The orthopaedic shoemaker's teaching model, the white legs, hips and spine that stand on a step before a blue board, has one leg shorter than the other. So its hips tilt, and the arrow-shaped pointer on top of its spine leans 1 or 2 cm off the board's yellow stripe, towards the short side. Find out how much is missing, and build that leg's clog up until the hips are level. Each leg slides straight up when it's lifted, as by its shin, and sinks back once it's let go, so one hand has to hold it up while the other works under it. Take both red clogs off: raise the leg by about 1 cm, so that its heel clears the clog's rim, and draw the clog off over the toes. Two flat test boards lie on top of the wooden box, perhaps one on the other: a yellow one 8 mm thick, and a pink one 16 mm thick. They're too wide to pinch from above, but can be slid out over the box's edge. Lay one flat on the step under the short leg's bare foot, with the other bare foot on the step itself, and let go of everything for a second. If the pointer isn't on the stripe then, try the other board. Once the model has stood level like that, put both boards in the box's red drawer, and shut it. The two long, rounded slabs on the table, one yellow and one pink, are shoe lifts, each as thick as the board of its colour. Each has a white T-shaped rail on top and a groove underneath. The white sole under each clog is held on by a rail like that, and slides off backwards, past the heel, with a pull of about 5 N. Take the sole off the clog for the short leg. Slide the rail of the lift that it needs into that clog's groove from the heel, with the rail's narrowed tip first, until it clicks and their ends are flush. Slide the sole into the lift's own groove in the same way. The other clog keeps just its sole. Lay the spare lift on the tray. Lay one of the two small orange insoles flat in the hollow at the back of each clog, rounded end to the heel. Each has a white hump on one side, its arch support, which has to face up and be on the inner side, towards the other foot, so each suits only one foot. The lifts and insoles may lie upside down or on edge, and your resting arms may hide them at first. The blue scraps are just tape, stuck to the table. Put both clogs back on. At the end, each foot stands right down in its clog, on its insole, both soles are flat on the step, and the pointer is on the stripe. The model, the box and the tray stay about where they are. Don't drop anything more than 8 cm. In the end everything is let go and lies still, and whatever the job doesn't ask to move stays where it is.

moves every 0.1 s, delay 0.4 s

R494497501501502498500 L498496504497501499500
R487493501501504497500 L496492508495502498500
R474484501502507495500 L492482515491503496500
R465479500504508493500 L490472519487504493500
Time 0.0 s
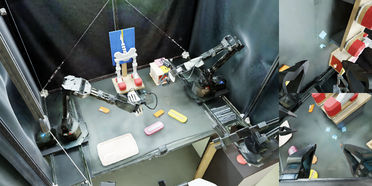C547 R530756509420559494518534593063 L498759476518562576466431564062

R467479500504507494500 L491473517488503493500
R465480499505509495500 L488473517488504491500
R462480499505512496500 L487472516487506490500
R464480498506510497500 L488473516488505490500
R464481498508511497500 L484472519488504488494
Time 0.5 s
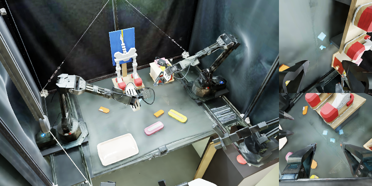C547 R523754511426567503529528591063 L495755481522571567469440573062

R462482498508513498500 L481472518488506486494
R469484496507510499500 L484475515490504487500
R470485494508511501500 L482477516491503485500
R468486493509514501500 L480477516491504483500
R474487493507510502500 L484479514493502485500
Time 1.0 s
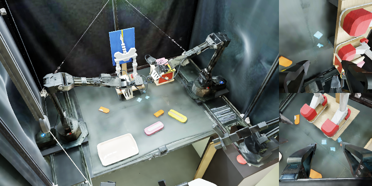C547 R509749513435573523548516586063 L488747488534579550471458586059

R475488492508511503500 L481480518494500482494
R472488492510514504500 L480483518494502479494
R480488491508510503500 L485484516496500483500
R482489490508511504500 L484486520496498481500
R479490489509514506500 L485489519497501478500
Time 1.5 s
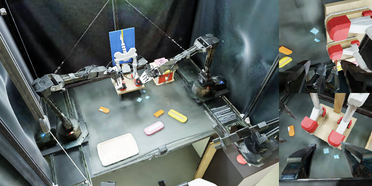C547 R497748512443570543564504577063 L478739496551578537472475593056

R478493487512516508500 L480492527498499475500
R480494486512517509500 L480494532498497474500
R484495486512516509500 L486500529498497475500
R488495489510514509500 L490502525499497477500
R491493490508510508500 L493502520500497482500
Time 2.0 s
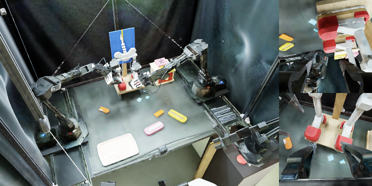C547 R489749509453561564578495562063 L470736504572563529473486595052

R493492492507509507500 L495502516500498485500
R495491493506508507500 L497502513501498487500
R496491494504506507500 L497501512501498488500
R496489494503505507500 L497501510500498490500
R496488494503504507500 L497500509500499491500
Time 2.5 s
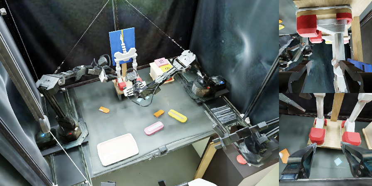C547 R483752505465545582590492544063 L463736515587539531468495595052

R497487495502503506500 L498500507501499494500
R498488495502503506500 L498500507501499494500
R498488495502503506500 L498501507501498493500
R497488496502503506500 L497500507501498493500
R498486495501502505500 L498499505501499496500
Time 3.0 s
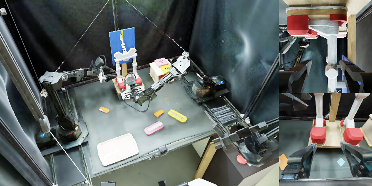C547 R482755504470538588593492535063 L462738519591527532467498594052

R498484496500501505500 L499499503
R499484496499500505500 L500499502
R499484497499500505500 L500499502
R499484497499500504500 L501497502
R499484497499500504500 L500497503
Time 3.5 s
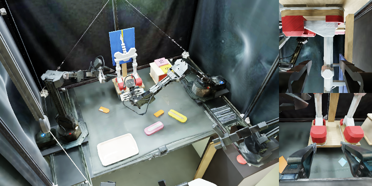C547 R482756504473534590595493531063 L461739520592521533466499594052

R499485497499500504500 L500499502
R499487498499500503500 L500498502
R499489499 L501498501
R499493500
R500496500
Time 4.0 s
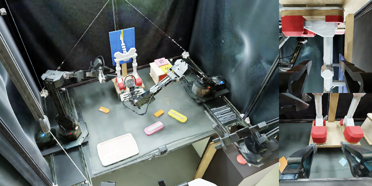C547 R482755503473533590595494531063 L461739521592520533466499594052

hold
hold
hold
hold
hold
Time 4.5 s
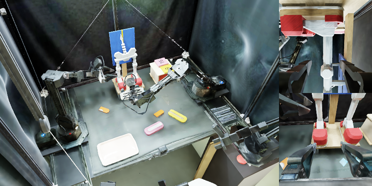C547 R482753503472533590595497531063 L461738521592520534466499594052

hold
R499501501 L500500500
R498501501 L499500500
R495503501 L498501499500499499500
R492506502500499500500 L497500499
R490509503 L496502499
R489513505 L496504498
R489516508 L497504497
R489516510501500498500 L497505496
R488518516 L503506498498499501500
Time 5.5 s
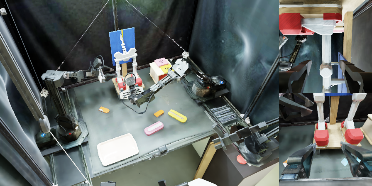C547 R480751502471534589595499531063 L461738521592519534465499594052

R488519520 L508508501
R491516518 L508507500
R493515518 L512505500499501500493
R494517516 L513503501500501500493
R495517517502500498500 L514503501
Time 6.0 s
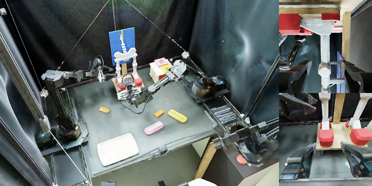C547 R476754504469534589594500533063 L460738522591519536464499593052

R496517517502500497500 L513502501
R497516516502501497500 L511502500
R499514513502501498500 L509501500
R499515512502501497500 L508501500
R499516513501501497500 L509502500
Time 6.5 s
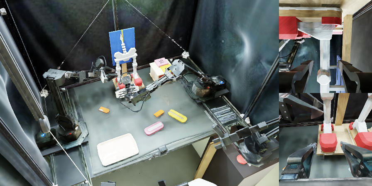C547 R473756509469534589594500533063 L464740523591519536463500593046

R499516514501501497500 L509502500
R499515512501501497500 L508501499
R500513510502501498500 L506500498
R501514507502501497500 L504501497
R502513507502501497500 L503500498
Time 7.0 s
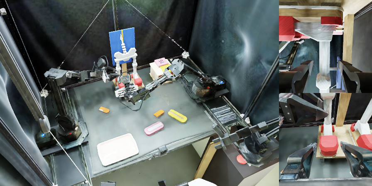C547 R472757511468534589594500534063 L467741525591519536463500593046

R501513507501501497500 L503500497
R501514507501501497500 L503499497
R501510506501501498468 L504499498500501500460
R501507504501501499468 L502500498500500500460
R501504502501501499481 L500500499500500500470
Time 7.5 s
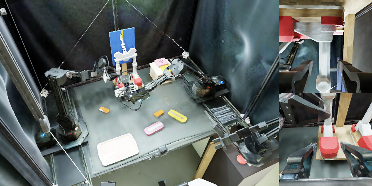C547 R471757513468534589594500534063 L467741525591519536463500593046

R501504502500501499481 L501500498500501500482
R501503501500500500481 L501500499500500500482
R501503502 L501500499500500500482
R501504502 L501500498
R500503501
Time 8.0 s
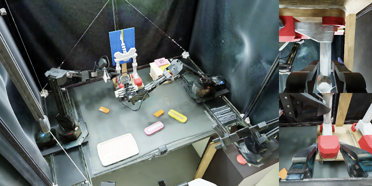C547 R471759514469533589594498533050 L468741525591520536463500593019

R501503501
R501503501
R501503501
R501503501
R500502501
R501502501
L500498499
R500502501 L501497499
R500500500 L501495499
L500493500
L500491500
L500490500
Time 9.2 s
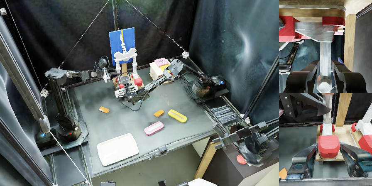C547 R471759514469532589594498533050 L468741525591520536463500593019

L500492500
L500494501
L500494501
L500495501
L500494500
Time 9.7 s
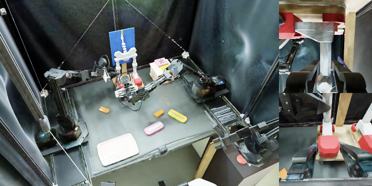C547 R471759514469532589594498533050 L468740525591520537463500593019

L501494500
L501494500
L500494500
L500494501
L500494501
L500493500
L500492500
L500492500
L500494501
L500494501
L500494500
L500494501
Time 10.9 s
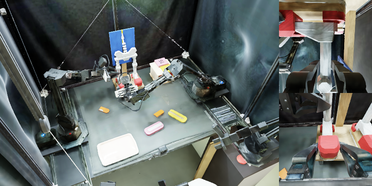C547 R471759514469532589594498533050 L468739525591520537463500593019

L500494501
L500495500
L500495500
L500494501
L501495500
R501501497 L501495500
R503501493 L500494500
R506501484 L500494501
R510500475 L500495500
R511500471 L500494501
R512500467 L500494501
R511499468 L499491501
R509497470 L499488502
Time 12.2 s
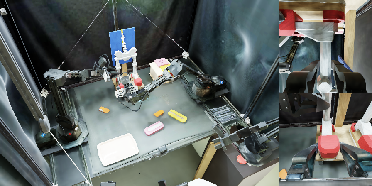C547 R472759514470532590595498532050 L468739525591520537463500593019

R511495470 L498486503
R512492467 L499487502
R517491459 L499489503
R519490452499497500490 L499491503
R517490457499497501490 L498494503
